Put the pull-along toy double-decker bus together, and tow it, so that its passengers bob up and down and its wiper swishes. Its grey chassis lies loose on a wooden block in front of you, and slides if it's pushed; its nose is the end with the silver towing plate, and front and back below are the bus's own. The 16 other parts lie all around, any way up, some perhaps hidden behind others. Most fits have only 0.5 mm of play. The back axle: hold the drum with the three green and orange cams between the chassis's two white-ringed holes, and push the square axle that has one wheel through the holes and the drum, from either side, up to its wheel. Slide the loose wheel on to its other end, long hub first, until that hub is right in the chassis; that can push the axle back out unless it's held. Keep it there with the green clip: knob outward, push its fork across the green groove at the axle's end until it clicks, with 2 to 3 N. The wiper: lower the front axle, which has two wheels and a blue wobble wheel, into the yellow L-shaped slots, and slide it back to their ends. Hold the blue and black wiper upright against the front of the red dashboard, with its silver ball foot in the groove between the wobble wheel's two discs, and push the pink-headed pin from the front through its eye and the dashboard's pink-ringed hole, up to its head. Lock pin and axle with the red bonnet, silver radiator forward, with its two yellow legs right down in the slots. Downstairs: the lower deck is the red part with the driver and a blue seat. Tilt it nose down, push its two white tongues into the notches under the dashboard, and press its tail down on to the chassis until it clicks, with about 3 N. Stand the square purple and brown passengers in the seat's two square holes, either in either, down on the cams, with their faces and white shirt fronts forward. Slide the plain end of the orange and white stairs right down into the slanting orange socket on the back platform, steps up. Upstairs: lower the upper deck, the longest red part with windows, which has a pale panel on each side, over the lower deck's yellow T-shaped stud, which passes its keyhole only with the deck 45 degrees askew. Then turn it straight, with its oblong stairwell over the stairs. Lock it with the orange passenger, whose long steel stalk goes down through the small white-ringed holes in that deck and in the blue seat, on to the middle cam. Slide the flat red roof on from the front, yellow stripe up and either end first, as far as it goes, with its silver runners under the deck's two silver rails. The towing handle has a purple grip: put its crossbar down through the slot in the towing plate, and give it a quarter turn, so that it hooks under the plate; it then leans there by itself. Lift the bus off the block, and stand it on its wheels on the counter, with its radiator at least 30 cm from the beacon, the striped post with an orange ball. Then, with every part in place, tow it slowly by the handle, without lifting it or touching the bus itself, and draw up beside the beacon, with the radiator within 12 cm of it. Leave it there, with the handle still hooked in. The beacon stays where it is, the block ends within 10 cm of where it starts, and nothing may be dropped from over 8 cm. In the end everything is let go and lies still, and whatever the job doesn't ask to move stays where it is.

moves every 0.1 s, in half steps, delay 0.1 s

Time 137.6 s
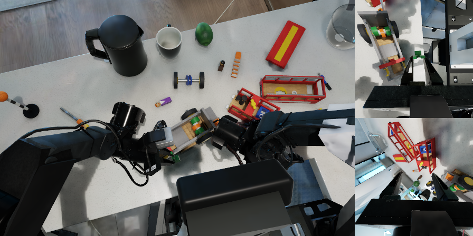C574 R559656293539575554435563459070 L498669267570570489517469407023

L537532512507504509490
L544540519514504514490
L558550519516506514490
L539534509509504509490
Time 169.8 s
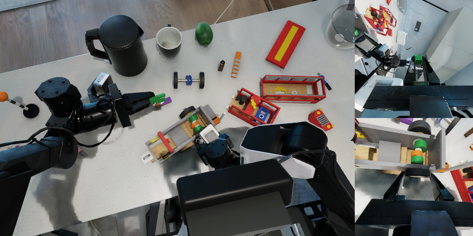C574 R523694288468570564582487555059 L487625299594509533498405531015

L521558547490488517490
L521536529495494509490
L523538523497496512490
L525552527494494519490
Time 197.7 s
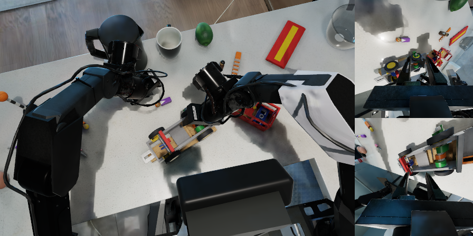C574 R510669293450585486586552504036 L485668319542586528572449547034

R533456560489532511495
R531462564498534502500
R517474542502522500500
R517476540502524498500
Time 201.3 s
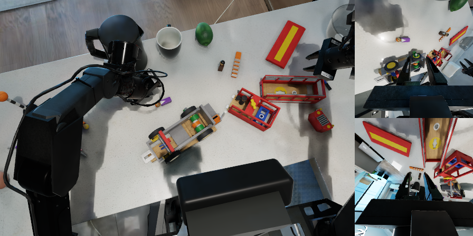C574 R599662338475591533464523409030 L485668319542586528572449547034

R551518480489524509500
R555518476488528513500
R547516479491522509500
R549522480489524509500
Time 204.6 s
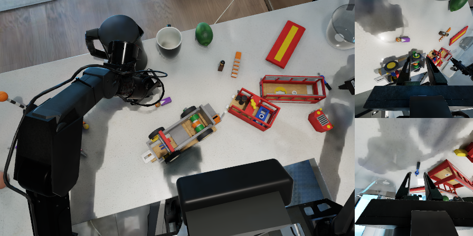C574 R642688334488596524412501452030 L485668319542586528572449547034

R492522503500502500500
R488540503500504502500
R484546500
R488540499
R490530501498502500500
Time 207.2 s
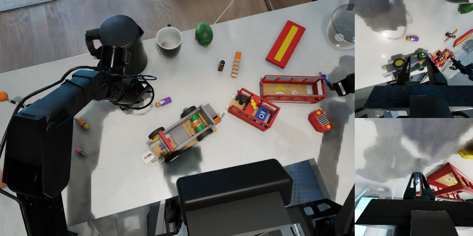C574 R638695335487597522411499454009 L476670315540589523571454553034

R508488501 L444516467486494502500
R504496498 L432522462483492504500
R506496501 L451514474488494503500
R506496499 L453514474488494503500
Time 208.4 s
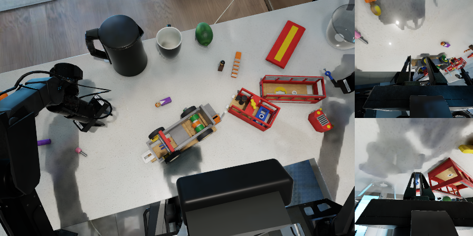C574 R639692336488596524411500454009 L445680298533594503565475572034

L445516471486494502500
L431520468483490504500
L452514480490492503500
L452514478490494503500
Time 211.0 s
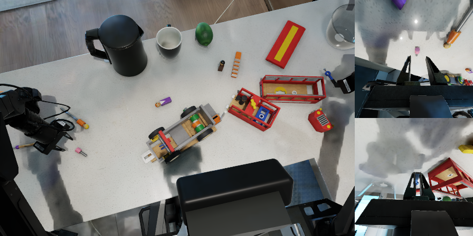C574 R639692336488596524411500454009 L413692281517597484555504584034

L520526484506504519500
L518530486501504506500
L509530491
L507526491
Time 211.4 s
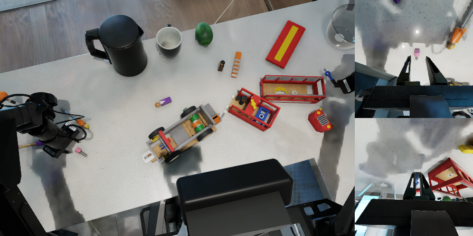C574 R639692336488596524411500454009 L415696280505599489556506583034

L505522495
L505518495500500502500
L505518495
L507516495
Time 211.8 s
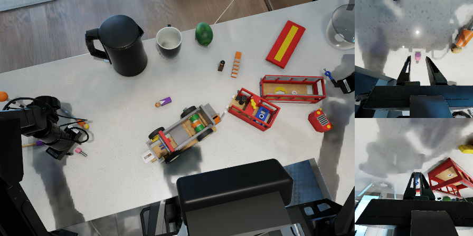C574 R639692336488596524411500454009 L415700279505599489556507583034

L507516495
L506512497
L506508497498500500466
L504504498498500500466
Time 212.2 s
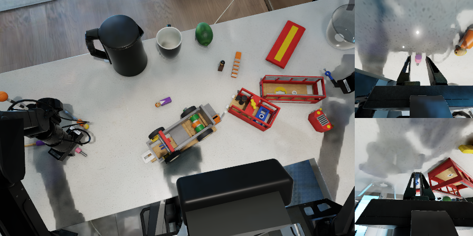C574 R639692336488596524411500454009 L416702278505599489556507583027

L504502498500500500480
L504502498500500500485
L504500500500500500485
L504500500500500500485
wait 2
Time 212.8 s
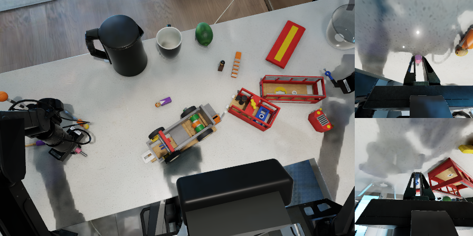C574 R639692336488596524411500454009 L416703278504599488555507583015

hold
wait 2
R487488527512492501492 L498500498
R474478551522482503492 L496498498
R471476553522482503492 L497498496
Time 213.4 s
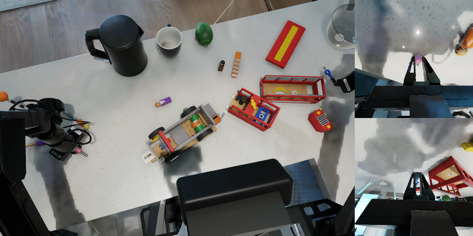C574 R638692338486595527412501452009 L416703278504599489556507583015

R465470556522482503492 L496498498
R464462562526480503492 L496498498
R467464554524482503492
R466462550524482503492
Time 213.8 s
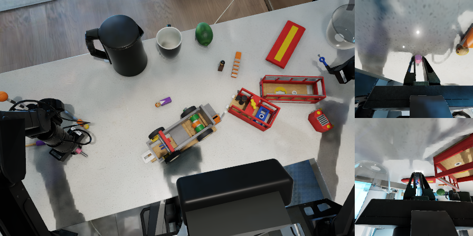C574 R632686348480590539419507442009 L416703278504599488556507583015

R462460552526480505492
R466464544522484505492
R464460544522482503492
R460454546526478503492
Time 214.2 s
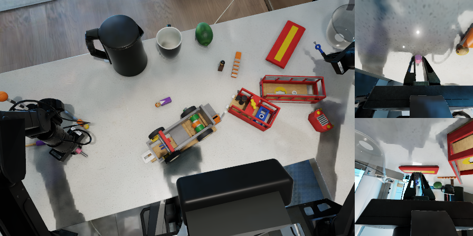C574 R626680356472582549426513435009 L416703278504599488556507583015

R465458540522482503492
R463456538522482503492
R457452541526480503492
R462458534522482501492
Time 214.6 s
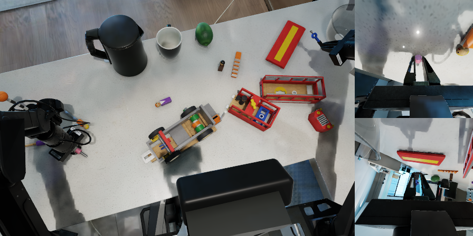C574 R620673363463574557434522428009 L416703278504599488556507583015

R460454531522482501492
R456448533524478503492
R460456527520482502492
R459452523522482501492
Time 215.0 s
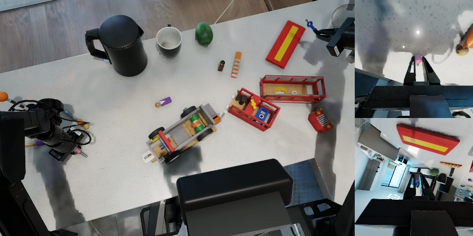C574 R613665369454564561443532424009 L416703278504599488556507583015

R451448522526478501492
R460456517520482500492
R454458511518480500492
R444454509522474499492
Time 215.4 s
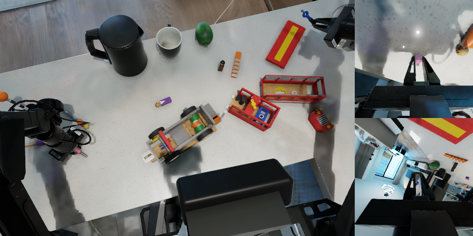C574 R605657372446555563453542423009 L416703278504599488556507583015

R455462509518480500492
R449462504518478498492
R440464497519472494492
R452472498512480497492
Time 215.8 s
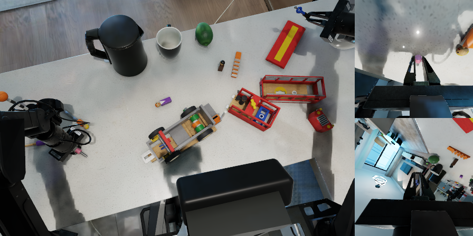C574 R597651373437548561466553422009 L416703278504599488556507583015

R446472496512478497492
R437474488517472494492
R451480492511480495492
R445476485511478495492
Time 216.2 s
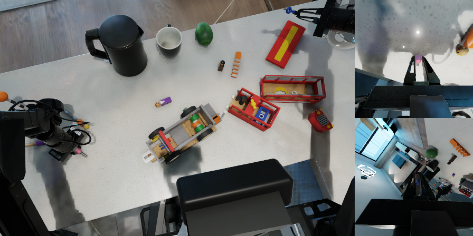C574 R587646371429545554480561423009 L416703278504599488556507583015

R438474478517470494492
R450478484510478497492
R446476481512478497492
R439476474517472494492
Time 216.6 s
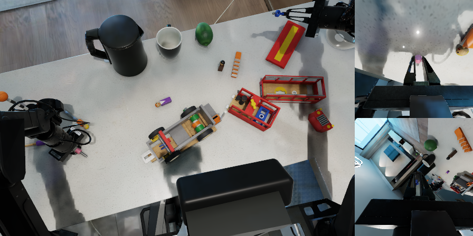C574 R578643368423543546495568427009 L416703278504599488556507583015

R452478480512480497492
R448474480512478499492
R443472471518472498492
R454478478512480499492
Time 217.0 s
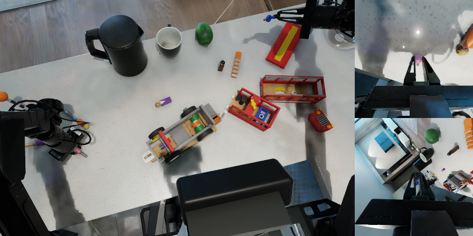C574 R569640363417541537508576435009 L416703278504599488556507583015

R451474474514480500492
R446468467520474498492
R455474474514480500492
R453472472514478502492
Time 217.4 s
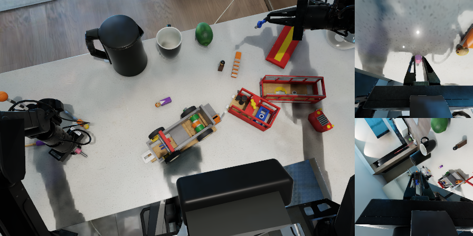C574 R560636358412539529519582446009 L416703278504599488556507583015

R448470464520472502492
R459474473514480502492
R455470470516480504492
R452466462522476505492
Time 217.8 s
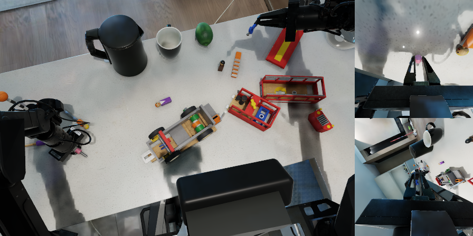C574 R552632352408535519525588459009 L416703278504599488556507583015

R461472469514482504492
R460470465514480504492
R455468458522476505492
R462474467516482504492
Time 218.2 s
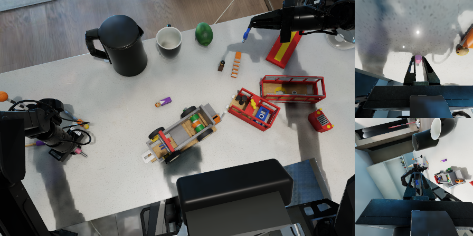C574 R546627346406531511528593475009 L416703278504599488556507583015

R462466463515480506492
R459464455521476509492
R466472468515482506492
R466468462515482508492
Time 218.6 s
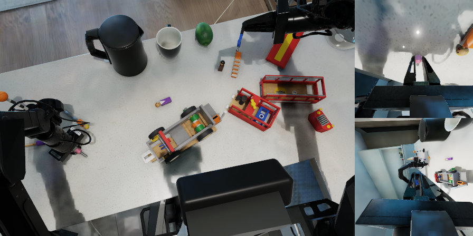C574 R539621339404526501526596491009 L416703278504599488556507583015

R463462455521478511492
R470468462515484508492
R470470462513484508492 L510472501500496498490
R471468458519482510492 L520444502500492498490
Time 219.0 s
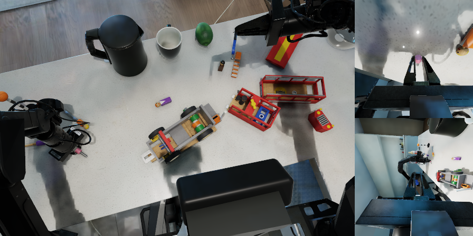C574 R533616332403521492521598506009 L416702278505599488555507583015

R471472458515484510492 L519436508502492500490
R463468455519482512492 L542456505504482498490
R454468450524478515492 L565472496502470496490
R462478461517482510492 L556486489499480494490
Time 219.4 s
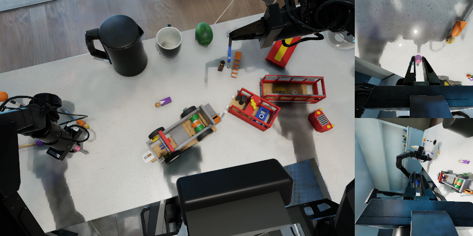C574 R528611325403516484512597521009 L421692278507599490544506590015

R456486464515484510492 L552488490499484494490
R444488463519482512492 L558486491498474496490
R446492463517480512492 L556488491498480496490
R444498463513482510492 L551488492500482496490
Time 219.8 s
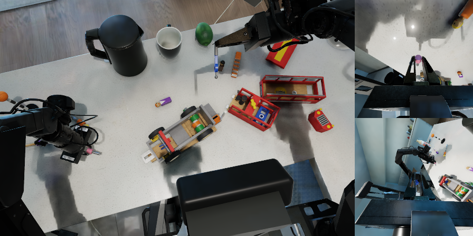C574 R519608318404511474501594535009 L431689276512599490528507596015

R438506466513484510492 L551488492500478496490
R428510459513482512492 L558486491500478496490
R451508472507488507492 L537490494500488496490
R453508468507488507492 L537490494500488496490
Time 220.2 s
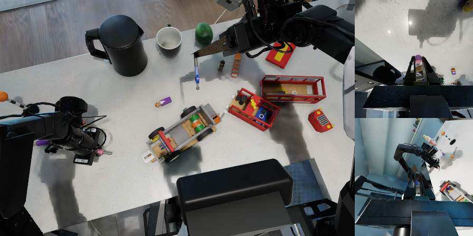C574 R508608311407507464490590543009 L440687275515599492513506599015

R448504462511486509492 L543490493500480496490
R436506448512484514492 L556488491500480496490
R452506462507488509492 L539490493500488498490
R458520465511490507492 L541490493500486496490
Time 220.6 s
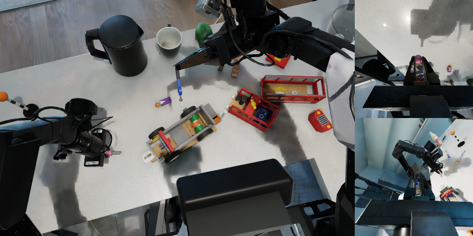C574 R499608305410503457480585548009 L447685274518598494499506600015

R454532464521490511492 L549488492498476496490
R449538458521488511492 L556486491498478496490
R456556464519490506492 L556486491500480496490
R467568476521492507492 L556486491500478496490
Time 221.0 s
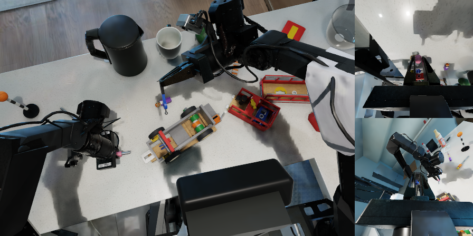C574 R491614299412503452470576559009 L456683272521598497483507598015

R472576481522494505492 L556486489500478496490
R482550486510496501492 L535490492500490496490
R488550482510496499492 L535492492500490496490
R490562483520494502492 L543490493500480498490
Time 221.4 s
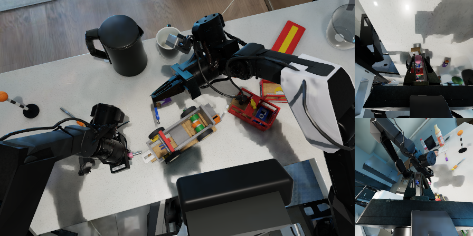C574 R487626296414507450466566567009 L464681271523597500469508595015

R490574479522494503492 L554486490500478496490
R490560485510496499492 L539490493500488496490
R494558481512494499492 L537490492500488498490
R494562479520492502492 L545488491500480498490
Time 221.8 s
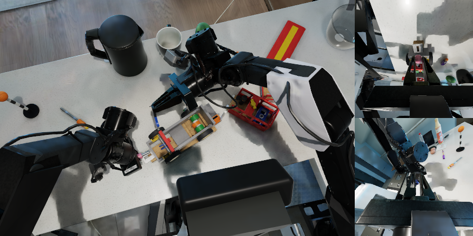C574 R486638293415511448462555574009 L472679270525597503456509590015

R493572473520492502492 L556486489501478494490
R494554479510494499492 L537490492500488496490
R497554477512492499492 L517496494
R499560476520490504492 L504498498
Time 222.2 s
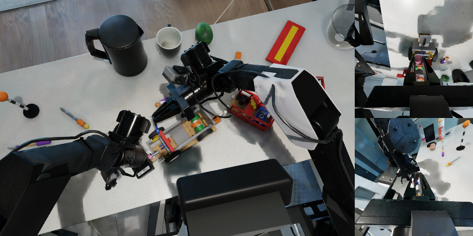C574 R486649290417516446457544579009 L479677269526596506446510584015

R499562472518490504492 L504500498
R499550476510492499492
R501542478508492499492
R500534480510492501492
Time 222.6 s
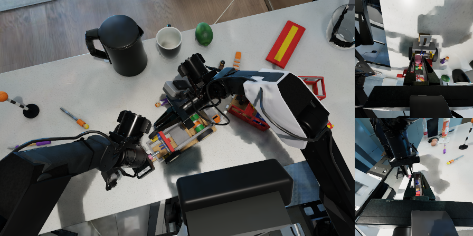C574 R486659287420520444452533581009 L479677269526596506446510584015

R500532482508494501492
R500528484506494501492
R500524486506496501492
R499520488504496498492
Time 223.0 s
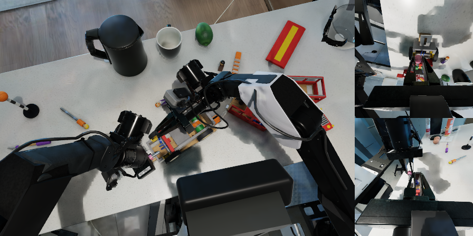C574 R486664284421522442448527581009 L479676269526596506446510584015

R499516488504496500492
R499518488504496500492
R499518488
R499516488504496498492
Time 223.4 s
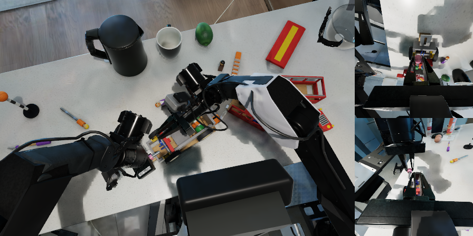C574 R487667283422524442446523581009 L479676269526596506446510584015

R499510492
R497504494
R496500498
R497502496
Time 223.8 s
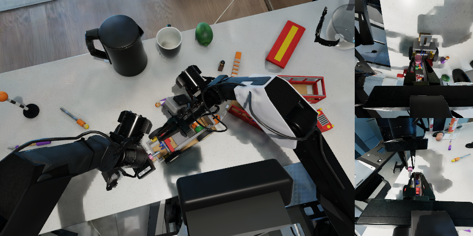C574 R487668282423525441445523581009 L479676269526596506446510584015

R498502496
R498502496
hold
hold
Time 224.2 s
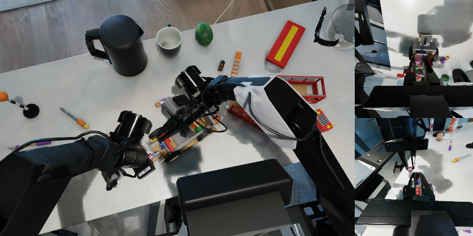C574 R487668282423525441445523581009 L479677269526596506446510584015

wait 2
R507506507 L501508510
R514514516 L500518518
R512518516 L500524520
R510518515 L500524520
R505512507 L500520518
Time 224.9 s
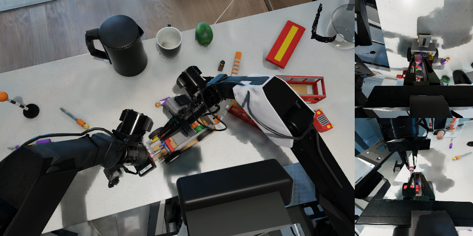C574 R488671283424526440445522580009 L480680271526596505446510584015

R505508505 L500516518500498498490
R505506507 L498514516
R505504507 L498514514
R503502506 L499514512
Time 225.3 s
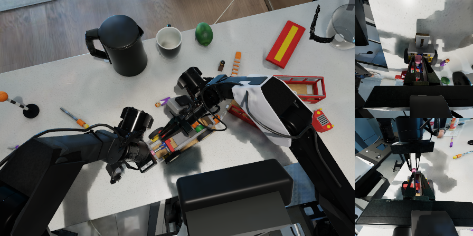C574 R489673283424526440445523580009 L480683273527596505446510583015

R502500504 L500512514
R502500504 L499510512
R503500504 L499506510
R502500504 L497502506
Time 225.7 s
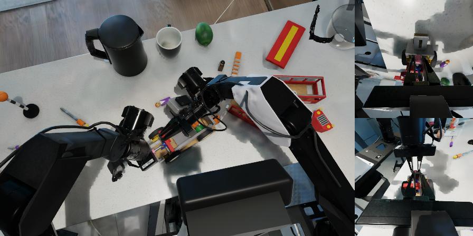C574 R489673283424526440445523580009 L480685274527596505446510583015

L497500506
L499500506
L499500506
L499500506
L498500504
hold
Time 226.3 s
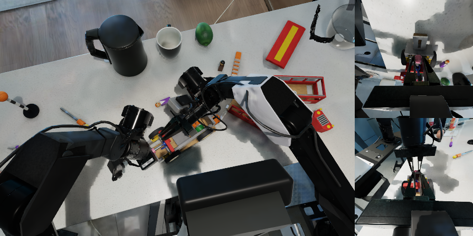C574 R489673284424525440445523580009 L480685275527596506446510583015

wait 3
R502500502502500502492
R504500502504500500492
hold
hold
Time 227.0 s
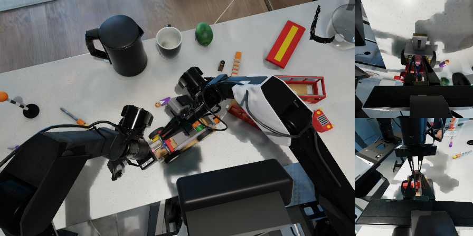C574 R489673284424525441445522580009 L480685275527596506446510583015

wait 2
L506498501
L510498501498500502490
L508500499
L506500497
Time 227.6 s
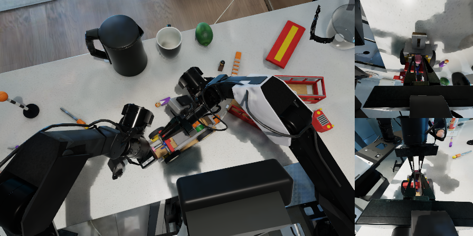C574 R489673284424526441445521580009 L480685276527596506445510583015

L504500497
L506500499
L508500501
L510500501
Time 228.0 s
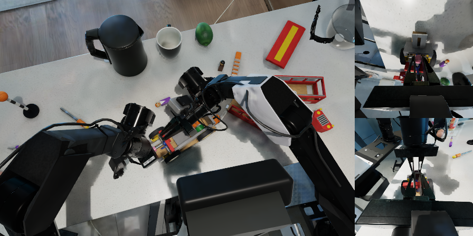C574 R489673284424526441445521581009 L481685276527596505445510583015

L512500501
L512498501
L512498503
L512500503
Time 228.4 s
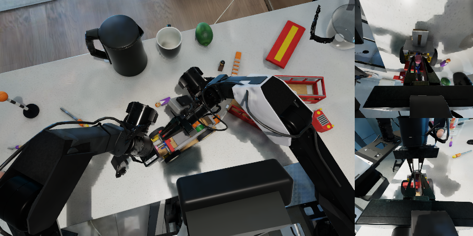C574 R489673284424526441445521581009 L482685277527596505446511583015

L512500503
L510500503
L512500503
L514500504
